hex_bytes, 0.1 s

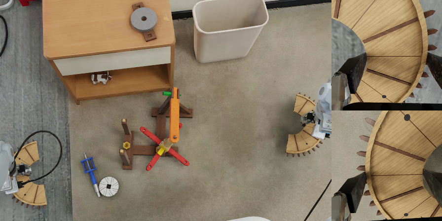R 561 1355 411, 13 99 -4, -95 14 27, 74. L -542 1372 228, -13 99 -4, -95 -14 -27, 74. Camera 1443, 0 94 34, 100 0 0

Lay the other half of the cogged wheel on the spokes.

8809007DD7BD8067D9AA4800800800800800800AE4
